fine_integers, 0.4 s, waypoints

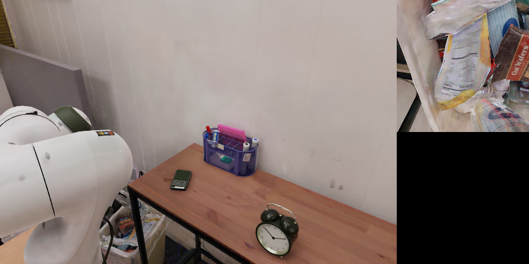R 455 499 -247, 54 -6 -84, -5 99 -10, 55. Camera -120 -385 653, 68 56 -48, 62 -78 -3
45506,49865,-24749,-1063,25730,-1112,5474

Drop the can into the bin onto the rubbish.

45497,49897,-24743,-1065,25730,-1113,8582
